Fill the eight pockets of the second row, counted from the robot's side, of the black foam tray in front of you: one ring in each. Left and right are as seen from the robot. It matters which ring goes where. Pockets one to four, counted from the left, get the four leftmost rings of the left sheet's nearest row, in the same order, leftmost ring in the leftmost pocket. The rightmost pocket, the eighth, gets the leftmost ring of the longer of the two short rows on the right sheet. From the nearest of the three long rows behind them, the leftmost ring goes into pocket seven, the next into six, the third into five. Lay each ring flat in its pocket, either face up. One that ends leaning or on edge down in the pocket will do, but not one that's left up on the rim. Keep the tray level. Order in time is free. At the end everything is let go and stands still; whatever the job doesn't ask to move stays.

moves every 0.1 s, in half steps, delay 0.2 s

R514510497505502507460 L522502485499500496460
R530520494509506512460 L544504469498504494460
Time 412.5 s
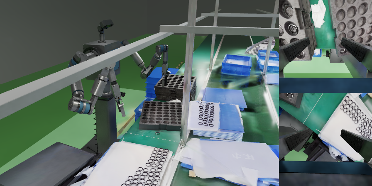C520 R473674611523597497527490404092e421650587 L559686795500600499467499406093e523655828

R557538488506520498460e480502492 L580506445495506485460
R577554485500530483460e456518497 L608506427492508477460e525472504
R582564479498538477472 L616506422489510474473e518478504
R584566480499546475486 L617506424487510471487
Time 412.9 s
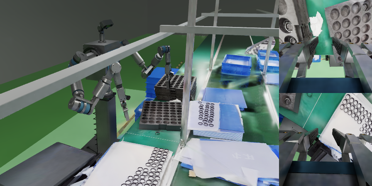C520 R482681610522598499518495402039e420651587 L571687786508600495465498406039e525653827

R582566481501546472500 L615508424487510469500
R583564483500544470500 L614508422488510466500
R575560483499538475500 L612510423488510468500
R569554486501532478500 L609514424490510472500
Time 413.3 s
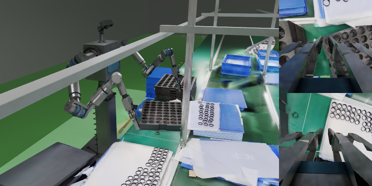C520 R500695605538592489483495402018e410659592 L596688769529594484458497409018e527650827

R558546485501524485500 L598514435492508479500
R550540484500516489500 L585516441494506483500
R541532483502510493500 L566522455496504489500
R532526482 L546532464
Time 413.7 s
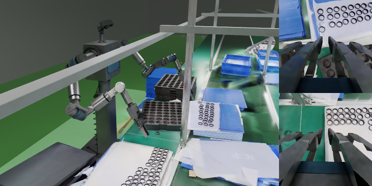C520 R514706602547586480462499407018e407666599 L618691754545586475453499412018e527650824

R524516485 L532526476
R517508489 L522520484
R509502495 L512512491
R504496499 L504504499
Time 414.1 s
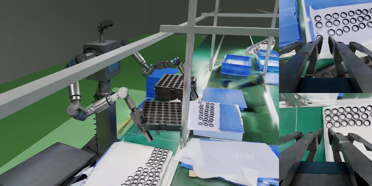C520 R519713599547586479459500409018e407667601 L627696747547584473452499412018e529648819

R502494499
R504494499
R504496499
R502496499
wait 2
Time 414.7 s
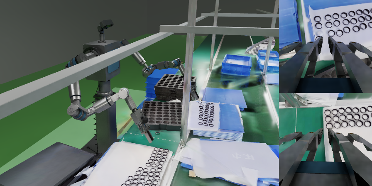C520 R520713598548585479459500409018e408668601 L628697747547584473452499412018e529647818

hold
R508504497 L506508494
R512510493 L512514487
R519516489 L520518480
R525522487 L525522476
R524520489 L522520477
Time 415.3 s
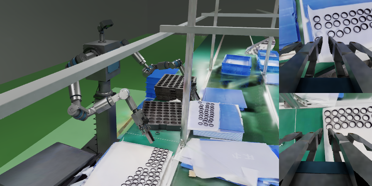C520 R522714597548585479459500409018e409668601 L630699745547584473452499412018e530646816

R520516491 L518518479
R516512492 L515514484
R514510493 L512510487
R511508496 L509506490
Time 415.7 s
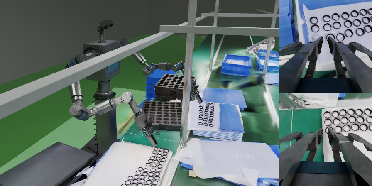C520 R526718595548585479459500409018e411668602 L634704741547584473452499412018e531643812

R506504498 L506504494
L503502497
hold
hold
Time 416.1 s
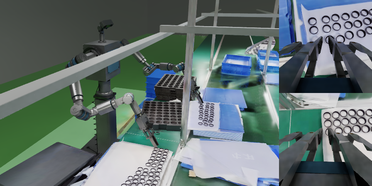C520 R528720594548585479459501409018e412668602 L636705739547584473452499412018e532641810

hold
R503508497 L503502497
R507514495 L507506495
R507510495 L505504496
R504504499 L504502499
